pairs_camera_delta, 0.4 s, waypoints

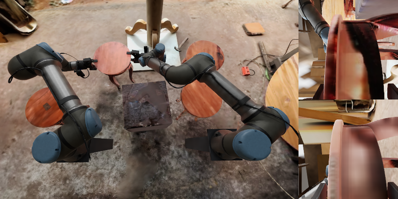R -185 -365 1173, -99 -9 4, 1 30 95, 87. L -414 -295 1155, 100 -8 4, -2 30 95, 87. Camera 1428, 0 -29 -96

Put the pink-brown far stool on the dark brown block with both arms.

R: position x=-5 y=-1 z=-1 rotation rx=-0.1 ry=+0.1 rz=+0.0 grip=+1 | L: position x=+5 y=-3 z=-2 rotation rx=+0.1 ry=-0.2 rz=+0.1 grip=+1
